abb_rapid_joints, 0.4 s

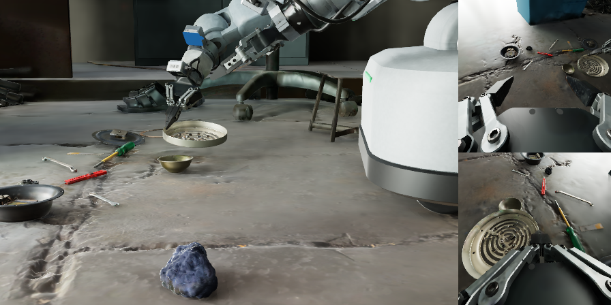R joints -45 59 0 59 -5 8 -54, 478 -164 76, 25 66 -71, 96 -25 10, 2. L joints 116 -76 -29 -124 -11 15 1, 291 194 224, 80 -15 -59, -15 -99 5, 101. Camera 123 1202 303, 15 -97 -20, -99 -15 0
T_ROB_R: MoveAbsJ [-45.4,59.4,0.4,58.8,-5.0,7.7,-54.2], vmax, fine, tool0;
T_ROB_R: g_MoveTo 2.2;
T_ROB_L: MoveAbsJ [115.5,-75.7,-29.2,-123.8,-10.6,15.4,0.8], vmax, fine, tool0;
T_ROB_L: g_MoveTo 101.4;

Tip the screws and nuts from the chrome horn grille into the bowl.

T_ROB_R: MoveAbsJ [-37.3,63.0,-5.1,57.6,-13.2,7.1,-54.2], vmax, fine, tool0;
T_ROB_R: g_MoveTo 0.0;
